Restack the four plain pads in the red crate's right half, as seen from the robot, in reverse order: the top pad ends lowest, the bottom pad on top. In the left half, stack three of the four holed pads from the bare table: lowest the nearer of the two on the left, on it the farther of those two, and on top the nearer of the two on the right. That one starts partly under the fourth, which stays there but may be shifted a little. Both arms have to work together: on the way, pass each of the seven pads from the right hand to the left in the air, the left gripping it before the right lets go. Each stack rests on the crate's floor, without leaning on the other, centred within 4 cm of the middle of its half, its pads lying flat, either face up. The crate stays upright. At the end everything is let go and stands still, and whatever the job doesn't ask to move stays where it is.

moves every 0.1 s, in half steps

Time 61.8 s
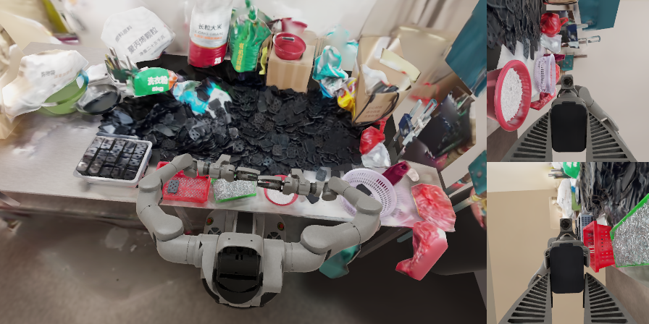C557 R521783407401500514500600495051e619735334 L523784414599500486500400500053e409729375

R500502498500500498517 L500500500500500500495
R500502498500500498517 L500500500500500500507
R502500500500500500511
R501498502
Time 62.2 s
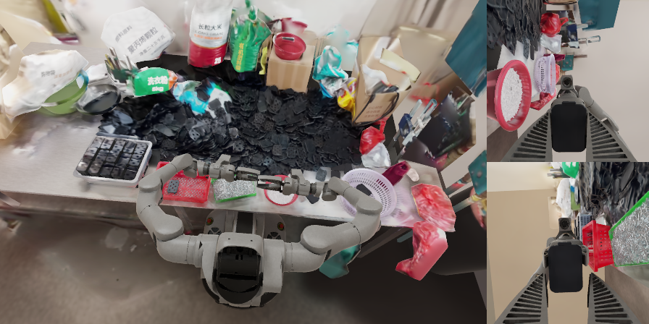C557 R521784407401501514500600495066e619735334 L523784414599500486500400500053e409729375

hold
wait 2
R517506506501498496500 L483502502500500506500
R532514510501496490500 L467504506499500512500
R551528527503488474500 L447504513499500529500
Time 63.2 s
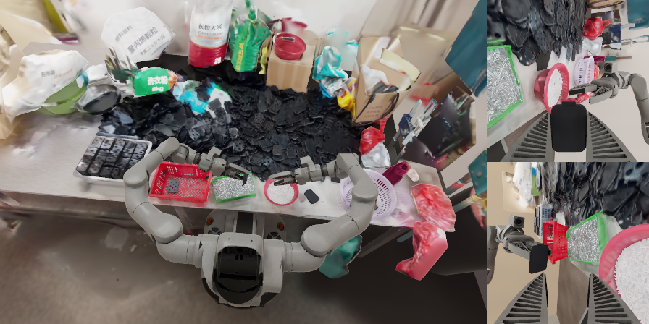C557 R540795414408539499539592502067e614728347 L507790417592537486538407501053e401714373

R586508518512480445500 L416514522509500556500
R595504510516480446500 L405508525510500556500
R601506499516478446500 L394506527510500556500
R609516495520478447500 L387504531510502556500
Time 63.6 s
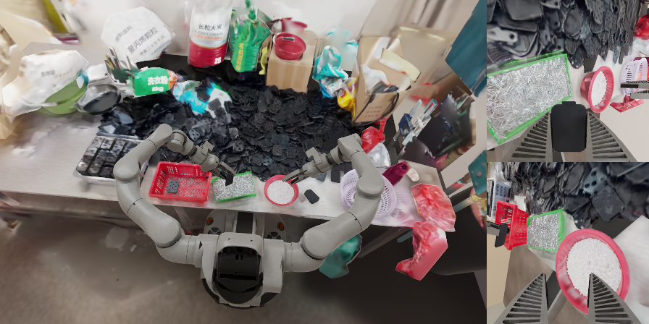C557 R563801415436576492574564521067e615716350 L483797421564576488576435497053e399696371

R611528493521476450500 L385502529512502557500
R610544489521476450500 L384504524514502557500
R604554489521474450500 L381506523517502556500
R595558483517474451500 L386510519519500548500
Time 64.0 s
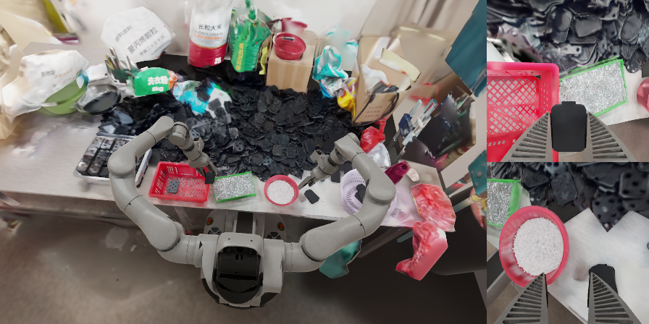C557 R587811413470595496586529543067e619711344 L457801424528596495596472492053e399685368

R585556480514476454500 L396514513521498540500
R568550474508482461500 L409516510520498534500
R554546473504486468500 L426512506518498525500
R533538475501492480500e503494495 L450508502512500518500
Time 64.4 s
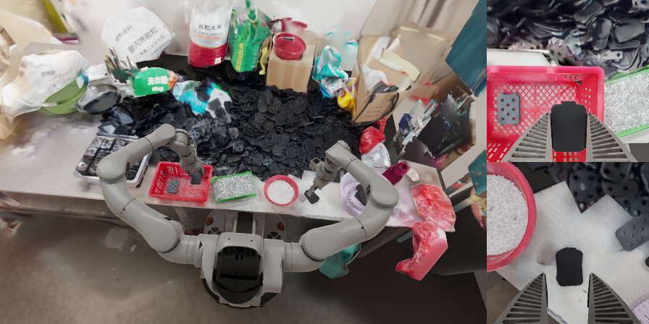C557 R600820410495600501584503554067e621713340 L440805426506600507599494491053e394682363

R519530480499496487500e500488498 L467506500508500510500
R503502511505496495500 L483502502505500505500e501484494
R494498507 L494502500e506484500
R496500501 L503490511
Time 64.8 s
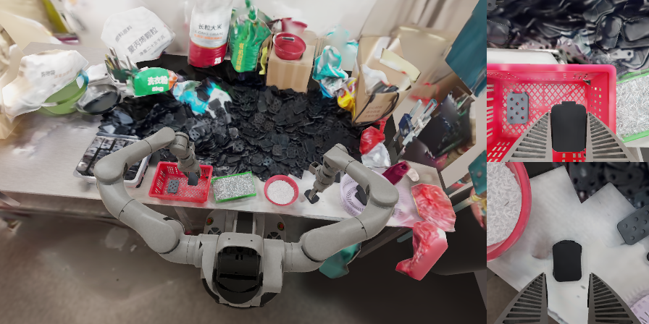C557 R603824408501600500583499556067e621711340 L436806425502599510600499491053e393681361

L501496504
hold
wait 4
R500510500 L500520500496500501500
R500522500 L498542500491500502500
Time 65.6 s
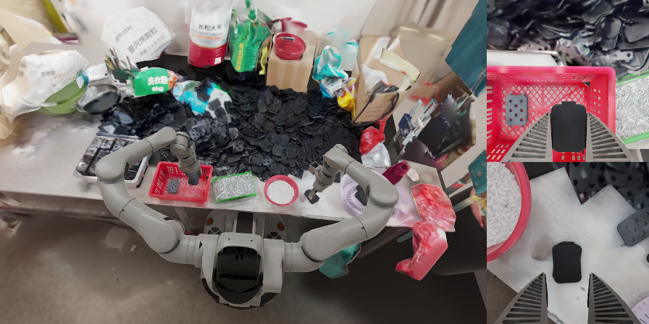C557 R602824408501600501583499556067e621711340 L436806426502599510600499491053e394680362

R501538496 L495580495485500502500
R501546496 L496606493483500502500
R499538496e493502511 L496610491487500503500
R499528496e495496511 L498600491491500502500
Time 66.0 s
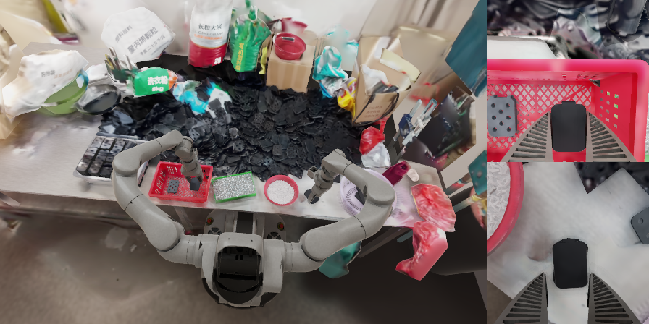C557 R602833406500600500583500556067e621713340 L436826426501600501600500491053e402689372

R501508513 L500572494
R502504509 L500548494
R501504502 L500524498
L499510498
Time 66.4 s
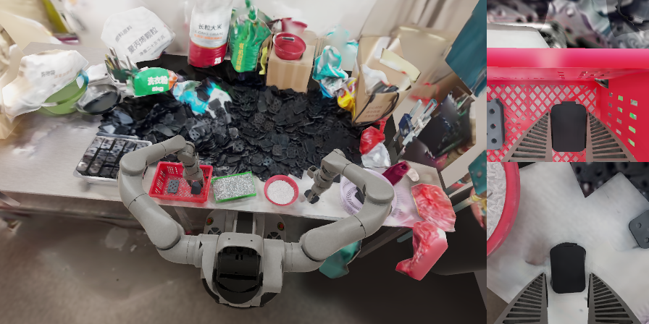C557 R602834408501600501583499556067e620713341 L436834426500600499600500491053e405694375

hold
hold
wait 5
R500500500500500500495 L500500502502500500519
R500500500500500500495 L500500502502500500519
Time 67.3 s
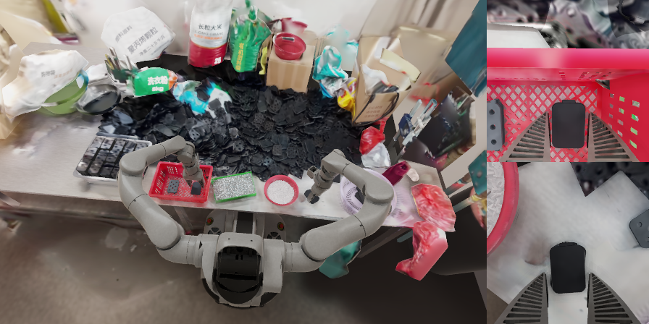C557 R602834407501600501583499556064e620713341 L436835426500600500600500491065e405694375

R500500500500500500494 L500498498500502500511
R500500500500500500494
R500500500500500500494
R500500500500500500494
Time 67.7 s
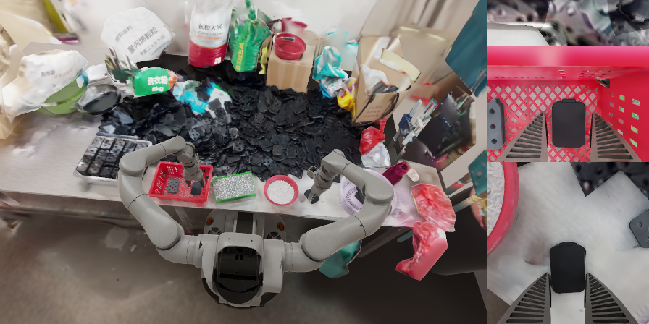C557 R602834407501600501583499556054e620713341 L435835425500600500600500491070e405694375

R500500500500500500494
R500500500500500500494
R500500500500500500494
R500500500500500500495
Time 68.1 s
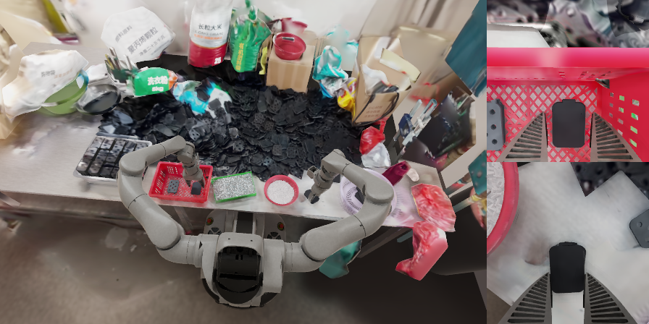C557 R602834407501600501583499556052e621713341 L435835426500600500600500491070e404693375

R500480500500500500507 L500484500
R502460500 L500466500502500499500
R504422493496514516500 L502428500507498498500
R509396488495526528500 L502398499509498498500
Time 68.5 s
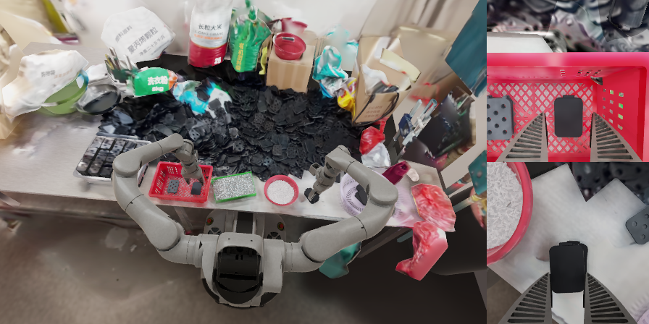C557 R601827406495600499584504554052e621710340 L435828425500600502599500490070e402690372

R489400493494532540500 L520386503509498488500
R454414493492534549500 L537386499508500477500
R416428497491530553500 L566420494504500460500
R385436500488524555500 L590452488500500444500
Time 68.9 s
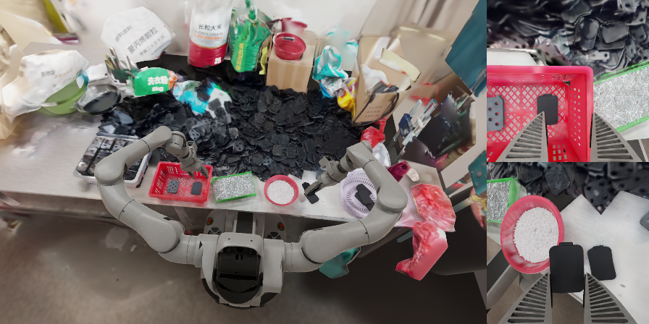C557 R590809404462592497587537533052e624708335 L445806426517598507598483489070e392683361

R372444501488520555500 L589472481496502441500e459546467
R368452500488518555500 L585478480494502441500e470552480
R374460499488518557500 L584490470488502441500
R383464499489518559500 L589484473486502443500
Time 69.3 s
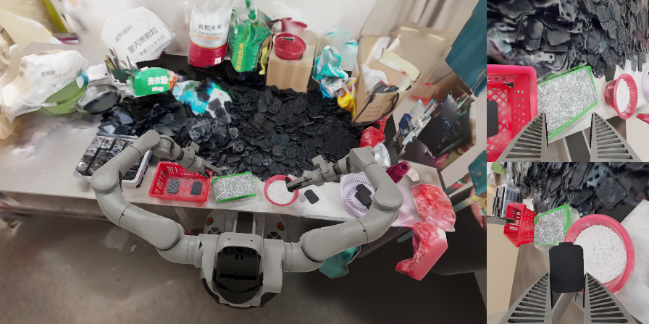C557 R559795405424564499564576515052e623713335 L468798423563578503578438487070e387692358

R393470500489520559500 L595480477486502443500
R401472500487520559500 L599480478488504443500
R399476499487518559500 L598482479488506443500
R390478501488516557500 L598484481486506443500e536584544
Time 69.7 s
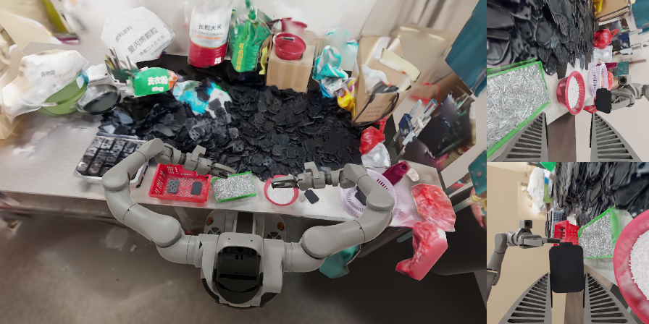C557 R537787407404526508527596502051e622723334 L489789420589544496544411490070e391703364

R403484500488512547500 L596486481486506443500e550596548
R417486495490508539500e484564498 L592498472481508444500
R439488495493506527500e487552495 L594492478486510451500
R463508484492504516500 L601488482488508458500
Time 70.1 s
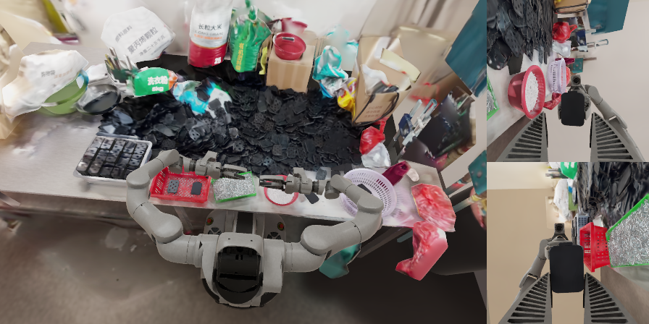C557 R523784408401503514503600495051e619733335 L508784416599507488506400498070e403719373

R481500493496500507500 L591496484493506478500
R492494498 L576508484498502493500e524540504
R498494500 L551500494e503528495
R498496500 L533510486
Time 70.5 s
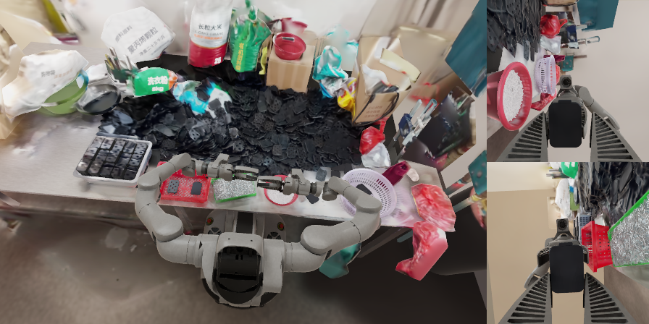C557 R521784407401502514501600494051e619734335 L521784414599500486500400499070e409726376

R499494498 L517504492
R500494498e500508494 L508498500
R500496498e500508494
R502510492
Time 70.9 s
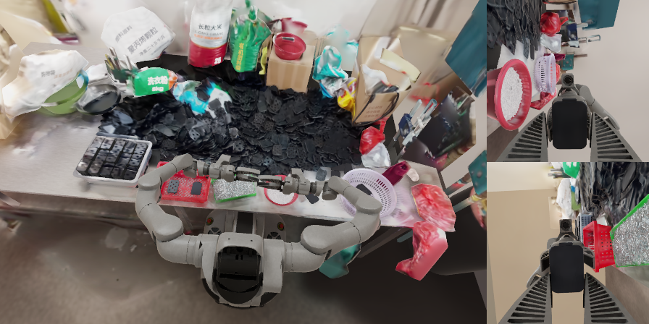C557 R521784407401501514500600494051e619735334 L523784413599500486500400499070e409727376

R500504498
hold
hold
hold
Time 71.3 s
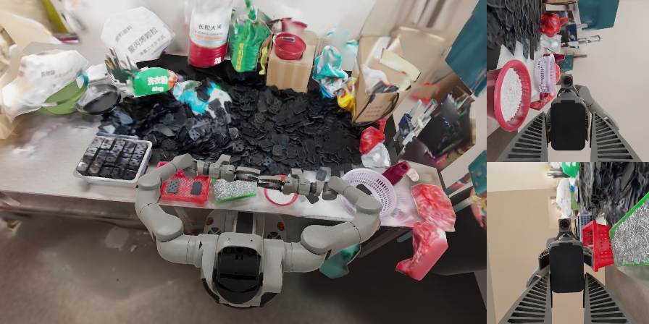C557 R521784407401501514500600494051e619735334 L523784414599500486500400499070e409727376

hold
hold
L500500500500500500495
L500500500500500500495
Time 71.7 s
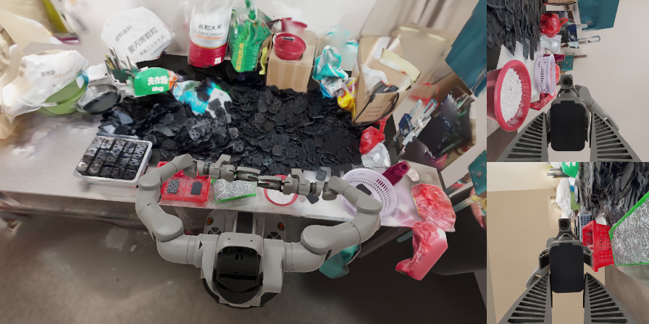C557 R521784407401501514500600494051e619735334 L523784414599500486499400499069e409727376

L500500500500500500494
L500500500500500500494
L500500500500500500494
L500500500500500500494
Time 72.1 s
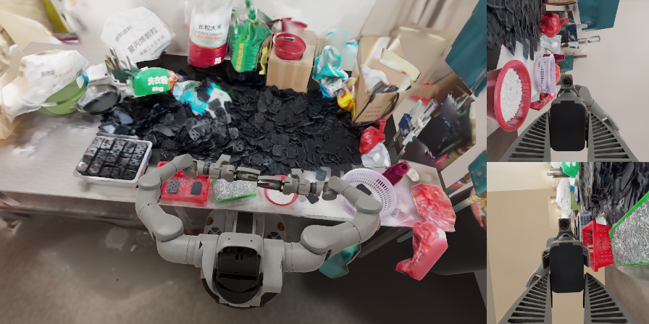C557 R521784407401501514500600494051e619735334 L523784414599500486499400499059e409727376

L500500500500500500494
L500500500500500500494
L500498500500500500494
L500498500500500500494
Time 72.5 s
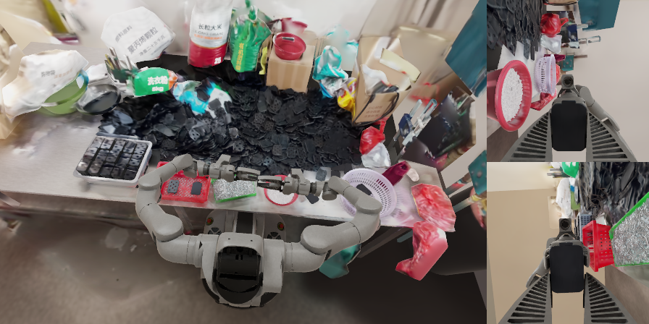C557 R521784407401501514500600494051e619735334 L523784414599500486500400499053e409727376

L500498500500500500495
L500498498500502500507
R500500500500500500517
R500500500500500500517
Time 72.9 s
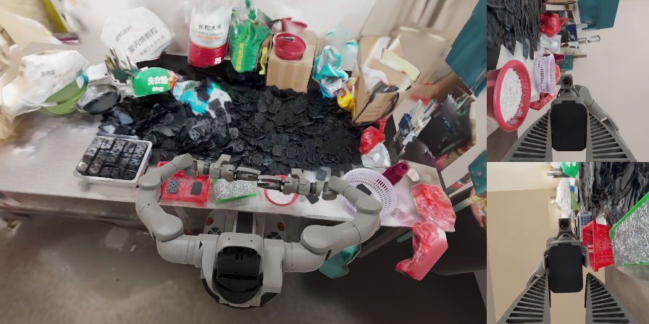C557 R521784407401501514500600494061e619735334 L523784414599499486499400499053e410727376

R500500500500500500511
hold
hold
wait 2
R517506504501500496500 L485504502499500504500
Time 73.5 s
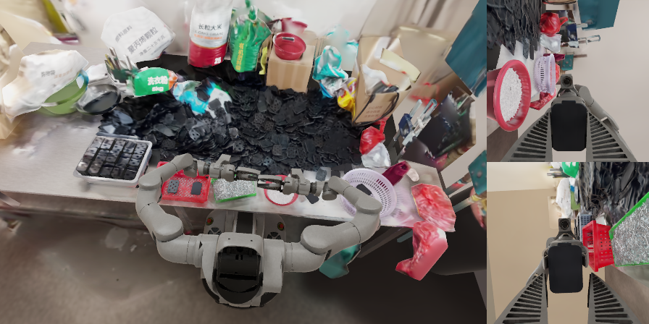C557 R521784407401501514500600494067e619735334 L523784414599500486500400499053e410727376

R533514508502498492500 L467504506500500508500
R559526529503492474500 L441512514501500527500
R575538548504486458500 L424516516502500542500
R579530553505482450500e467470572 L416508522502500548500
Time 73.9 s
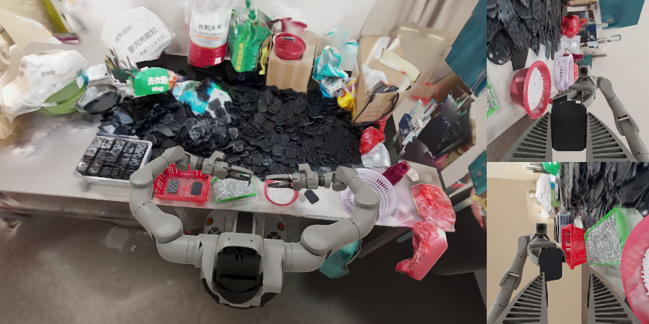C557 R535793412403525506525597497067e616731342 L511788416596522485523403499053e403717374

R575522546504478445500e462460577 L412512521505498555500
R581514531506478446500 L408512522509498556500
R585502524510476445500 L401512522511498554500
R603500510514478446500 L397512523511498554500
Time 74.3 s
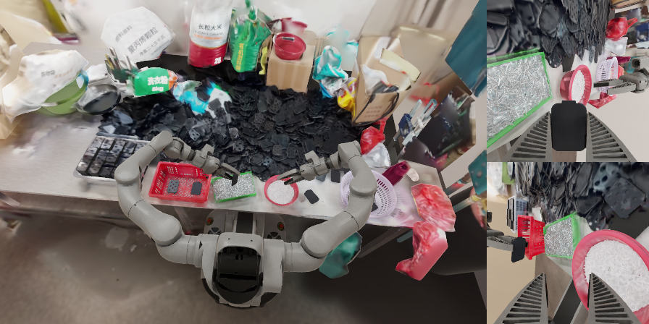C557 R555800416422562493562578507067e612722352 L490795419579560488560420496053e397702370

R617498501515480448500 L393510522511500554500
R627510487518482453500 L393508524513500553500
R626516482521482456500 L393506522513500553500e490448481
R623534478524480454500 L391508522513498553500
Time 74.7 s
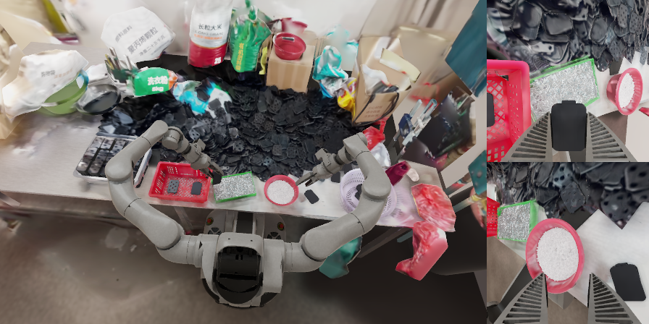C557 R579804413447584493582553523067e617712347 L469799422552585493584447492053e395691367

R617544478524478453500 L391516516513498553500
R588554479518478453500 L397512515516498550500
R562558483512478452500 L406510513518496544500
R529554483506482460500 L423510509516496535500
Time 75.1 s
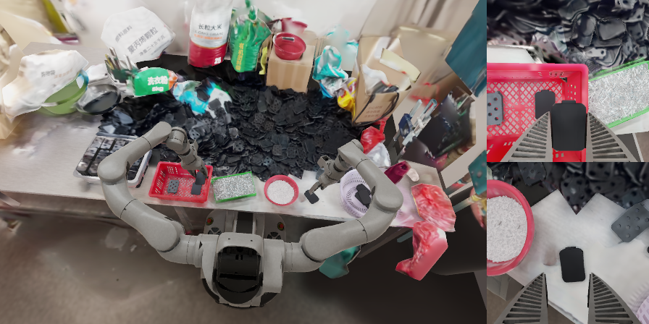C557 R601816410482598500590516541067e622712337 L446804424518598503598483490053e393684363

R506550483502486468500 L436510507513496528500
R497542487500490477500e492498516 L458508504510498519500
R489536487497492487500e491490518 L473506501505498512500
R489508512503494495500 L485504500502498507500e506482500
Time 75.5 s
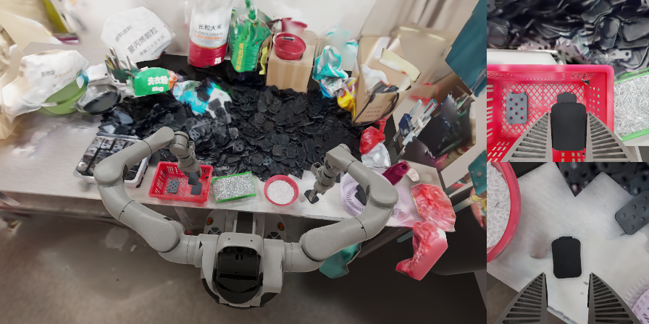C557 R603825406501600499588500547067e621712340 L435806425502600509600499491053e391683361

R489498512 L496502501e508482500
R491498504 L506488510
R493498504 L503496503
R493498504
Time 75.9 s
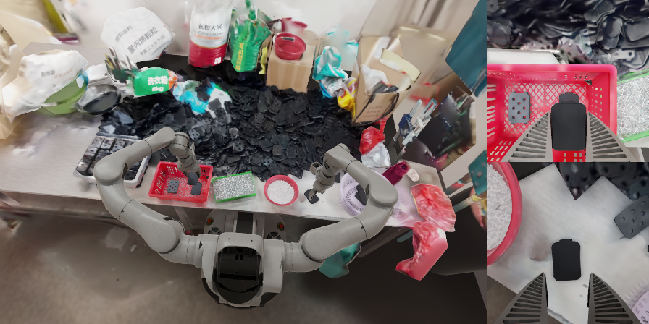C557 R603825407501600500588499548067e621712340 L435806425501599510600500491053e392681361

R493498502
R496500501
hold
hold
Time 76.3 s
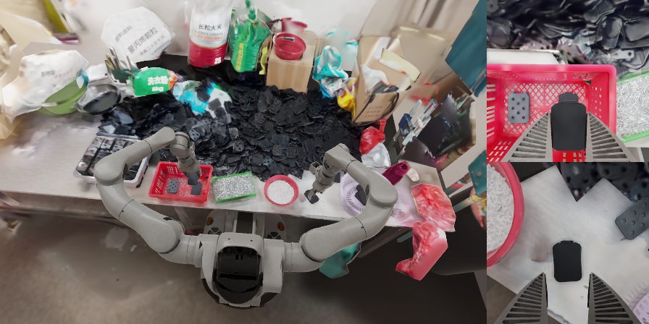C557 R602825407501600501588499548067e621712340 L435806425501599510600500491053e393682361

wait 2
R498510500 L500520500496500499500
R498522500 L500540500492500500500
R499538498 L497576497487502503500
R501546496 L499602496483502502500
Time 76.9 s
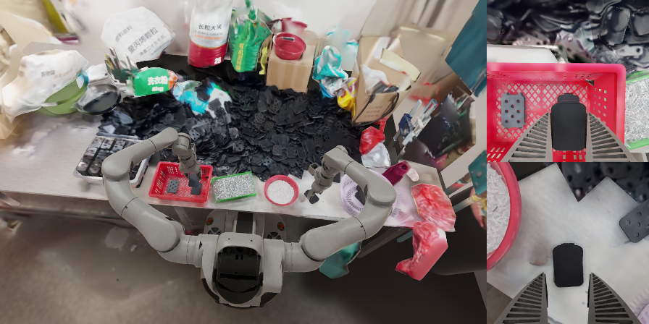C557 R601830408500600501587499549067e621713341 L436816426501600504600499491053e397685367

R501538494e496500509 L500604492487500501500
R503528495e496494507 L498596491493500502500
R502506515 L500568494
R502506507 L501546496
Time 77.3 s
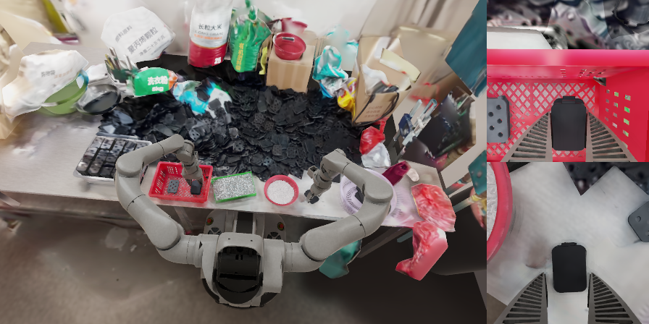C557 R601834407500600501587499549067e620713342 L435832425500600500600500491053e403693373

R502506500 L500522500
R502504499 L498508500
R502502499
R502502499
R502502499
R502502499
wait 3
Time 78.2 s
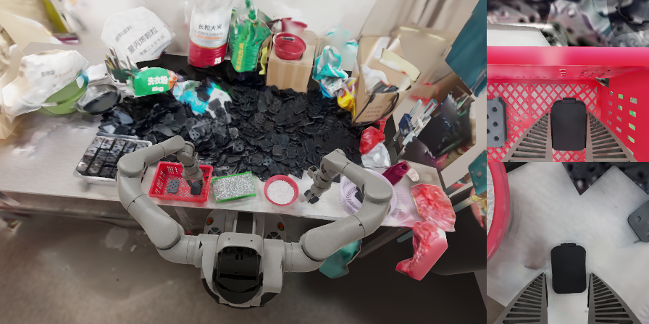C557 R601835407500600501588499548067e620714342 L435834425500600500600500491053e403694374

R500500500500500500495 L500500500500500500519
R500500500500500500495 L500500500500500500519
R500500500500500500494 L500500500500500500511
R500500500500500500494
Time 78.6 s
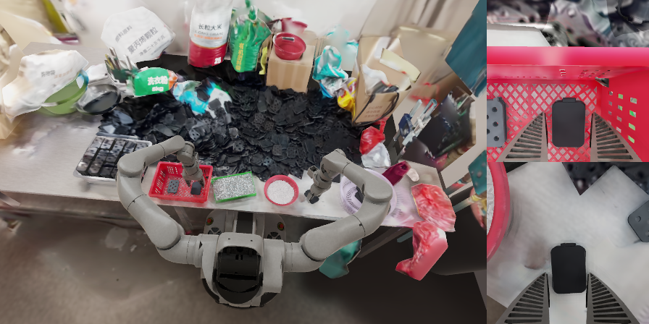C557 R601835407500600501588499548061e620714342 L435834425500600500600500491070e403694374

R500500500500500500494
R500500500500500500494
R500500500500500500494
R500500500500500500494
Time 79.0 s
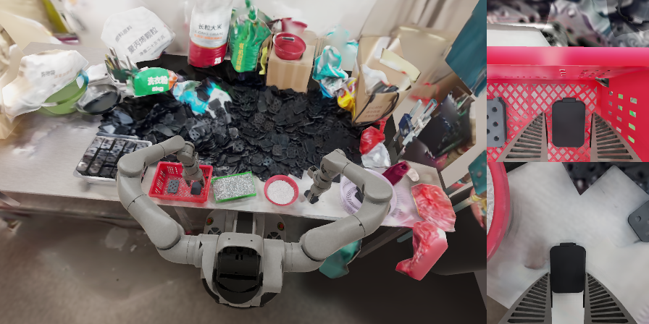C557 R601835407500600501588499548052e620714342 L435834425500600500600500491070e403694374

R500500500500500500494
R500500500500500500495
R500480500500502500495 L500484500
R502462499500502500507 L500466500502500499500
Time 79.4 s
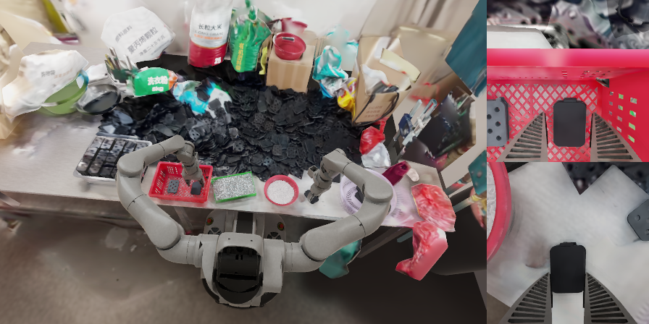C557 R602833407501600500588499548051e620713341 L435832425500600501600500491070e402693373

R506424500500512516500 L504426499507500498500
R507398498500522533500 L504396499509500498500
R485400502499528543500 L525386500510500486500
R451412500495530552500 L542390496509500473500
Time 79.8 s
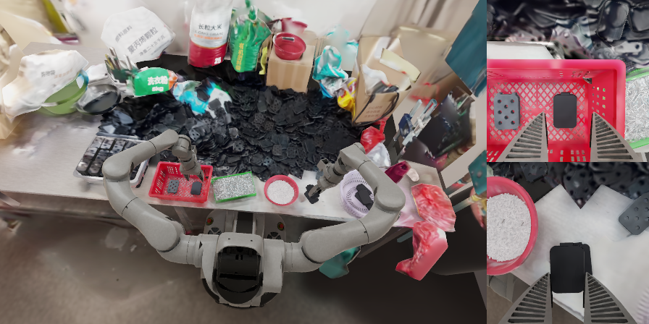C557 R597815406474597500591524534051e623709335 L438813425506600506599495490070e395686365

R414426499493526554500 L570420491505500456500
R388434501493520554500 L592450486502502443500
R370442498493514554500 L589472481496502441500
R370448498493514554500 L588478477492502442500
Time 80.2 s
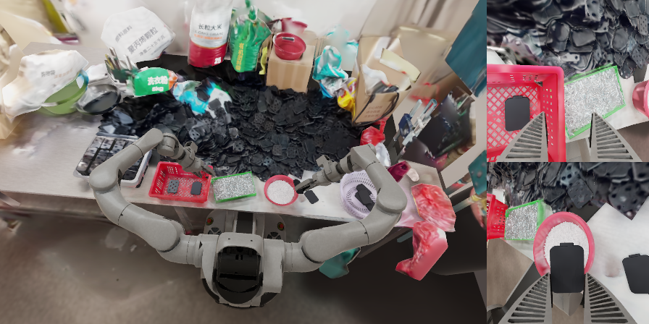C557 R572802406439579500578560520051e624711334 L458801424545589507589456488070e387688357

R377452498492516558500 L590480477492502442500
R387458496491516560500 L593480476490504442500e495554505
R397466499489518559500 L595480477488504443500e505560520
R403468500489518561500 L595492468483504444500
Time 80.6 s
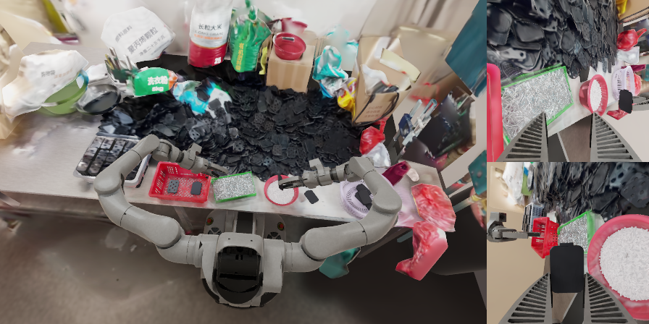C557 R548791406411545506546589507051e624718333 L479794421578562501562422489070e387698359

R399474499487516559500 L598486471486506443500
R391482499486514554500 L598480479488508443500
R402488498488510547500 L596480481486510443500
R415490495490506539500e480564507 L598478481486510443500
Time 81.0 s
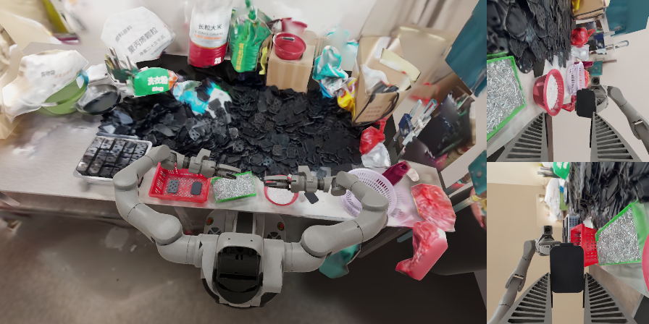C557 R530785408402514512514599498051e621727334 L496788418595529493528404493070e394709368

R441492495494504525500e483552502 L599484482486510451500e575594548
R466506487492502516500 L599486482488510460500e579592537
R483500494498500510500 L587504475489506479500
R494496500 L576510478496502493500
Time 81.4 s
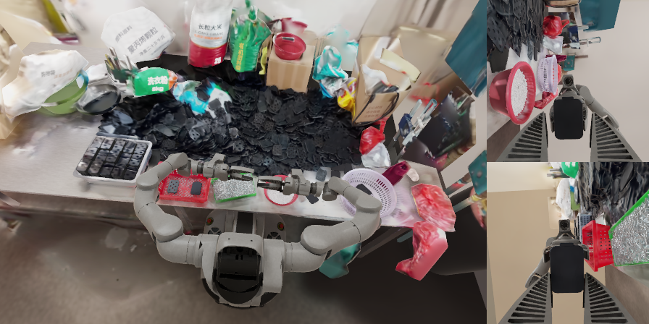C557 R521784407401501514500600494051e619734335 L517784415599501486501400499070e408726375

L552498490
L535496492
L517496496
L509496498
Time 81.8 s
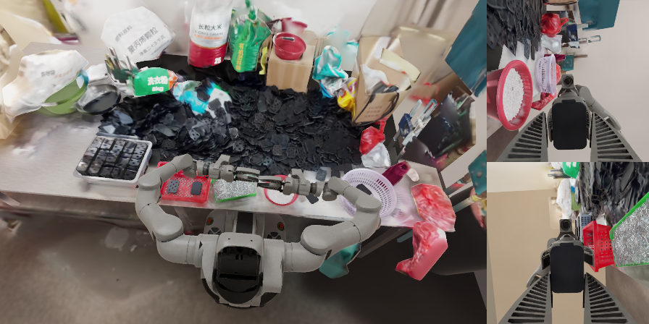C557 R521784407401500514500600494051e619734335 L523785414599500486500400499070e409727376

L504496501
L502496500
L502496500
L502496500
hold
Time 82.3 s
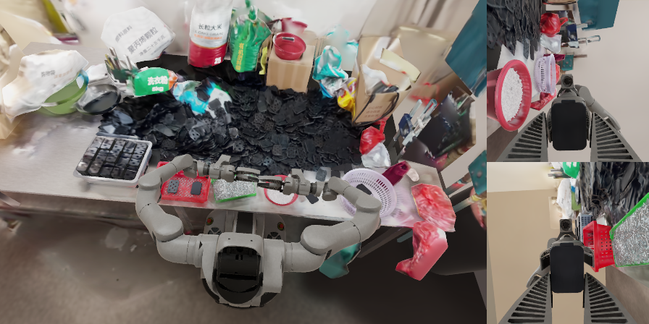C557 R521784407401500514499600495051e619734335 L523784414599500486499400499070e410727376

hold
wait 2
L500500500500500500495
L500500500500500500495
L500500500500500500494
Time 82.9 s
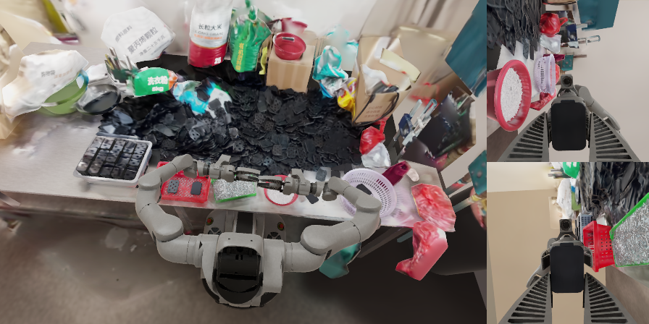C557 R521784407401500514499600495051e619734335 L523784414599499486499400499065e409727376

L500500500500500500494
L500500500500500500494
L500500500500500500494
L500500500500500500494
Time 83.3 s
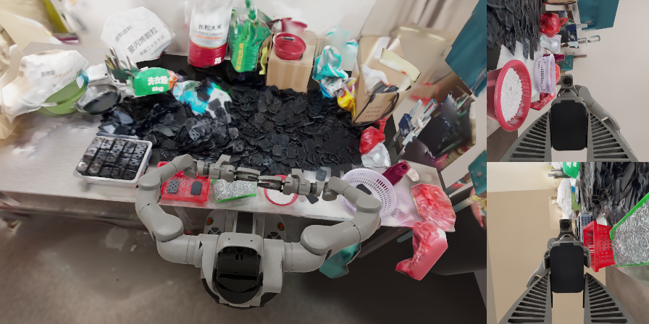C557 R521784407401500514499600495051e619734335 L523784414599499486499400499057e409727376

L500500500500500500494
L500500500500500500494
L500500500500500500495
L500500500500500500495
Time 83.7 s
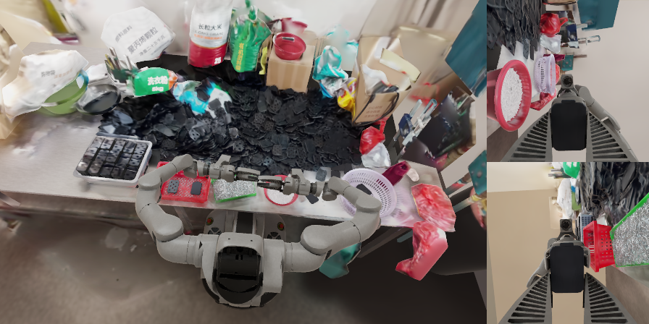C557 R521783407401500514499600495051e619734335 L523784414599500486499400499053e409727376

R500502500500500500518 L500500500500500500507
R500502500500500500518
R498500500500500500511
hold
